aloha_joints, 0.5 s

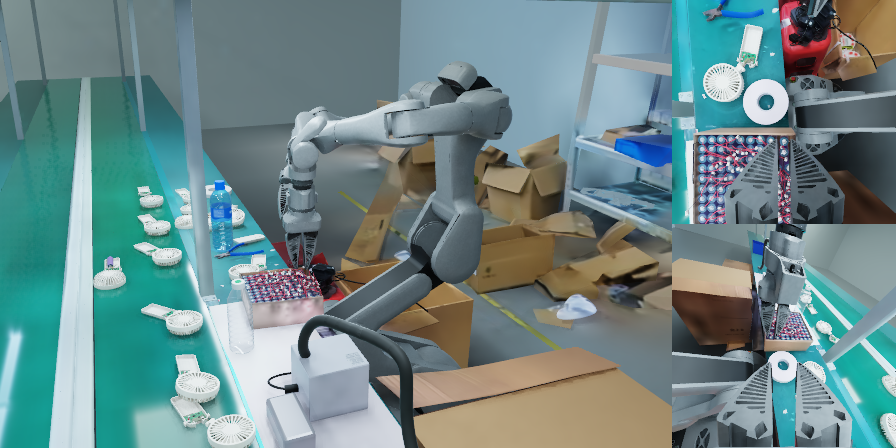R joints -89 -63 6 -130 23 -36 57, 467 -132 177, 35 66 -66, 94 -25 25, 43. L joints -12 29 107 -100 -40 58 -51, 489 36 90, 0 -10 -99, -100 9 -1, 19. Camera 966 1620 815, -32 -88 -34, -94 35 0
[-0.211, 0.508, 1.859, -1.747, -0.704, 1.011, -0.884, 0.16, -1.552, -1.101, 0.097, -2.268, 0.395, -0.631, 1.002, 0.36]

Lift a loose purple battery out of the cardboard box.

[-0.192, 0.503, 1.862, -1.739, -0.702, 1.009, -0.871, 0.15, -1.552, -1.101, 0.097, -2.268, 0.396, -0.631, 1.002, 0.37]
